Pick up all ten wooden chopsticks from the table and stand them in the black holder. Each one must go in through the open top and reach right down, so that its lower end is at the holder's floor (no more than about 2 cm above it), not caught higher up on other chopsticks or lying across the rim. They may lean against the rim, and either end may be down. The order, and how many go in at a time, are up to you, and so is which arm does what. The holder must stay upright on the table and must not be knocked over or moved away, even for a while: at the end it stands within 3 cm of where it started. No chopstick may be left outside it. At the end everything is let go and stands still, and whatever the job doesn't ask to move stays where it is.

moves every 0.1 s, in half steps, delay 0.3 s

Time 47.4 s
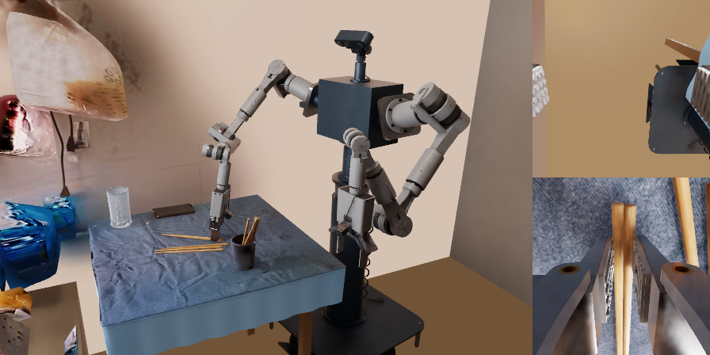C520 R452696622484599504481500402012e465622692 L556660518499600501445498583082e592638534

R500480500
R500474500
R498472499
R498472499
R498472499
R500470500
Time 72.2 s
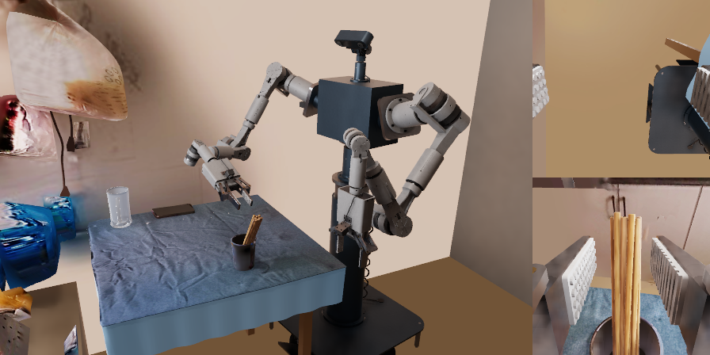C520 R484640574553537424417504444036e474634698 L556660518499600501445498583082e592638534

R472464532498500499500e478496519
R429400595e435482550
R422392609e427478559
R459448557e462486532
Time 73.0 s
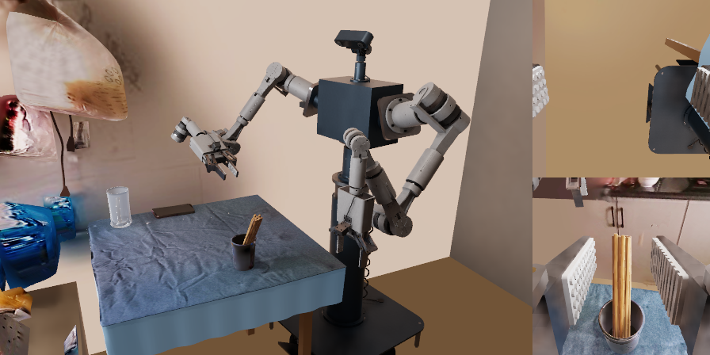C520 R472622590553535422417503445036e463630706 L556660518499600501445498583082e592638534

hold
hold
hold
hold
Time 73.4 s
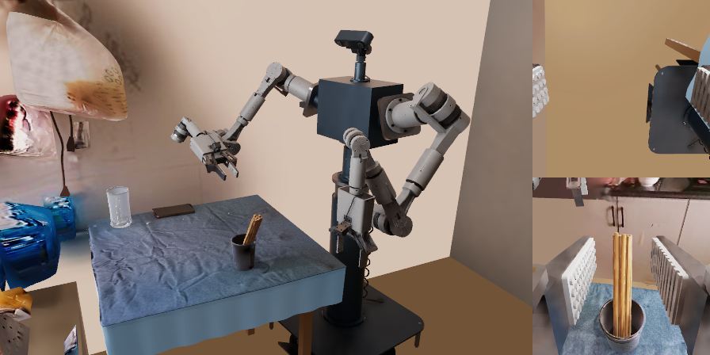C520 R472622590553535423417503445036e463630706 L556660518499600501445498583082e592638534

hold
hold
hold
hold
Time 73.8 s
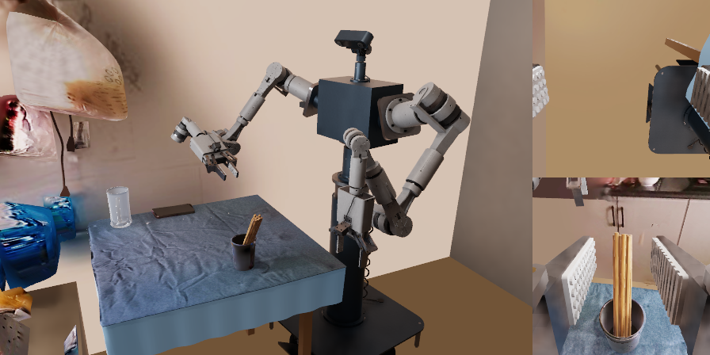C520 R472622590553535423417503445036e463630706 L556660518499600501445498583082e592638534

hold
hold
hold
hold
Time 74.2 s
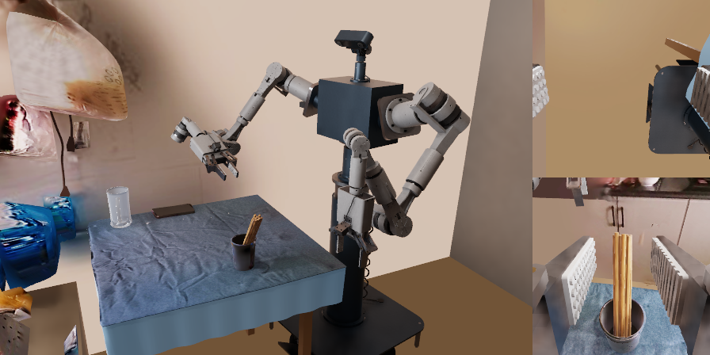C520 R472622590553535423417503445036e463630706 L556660518499600501445498583082e592638534

done
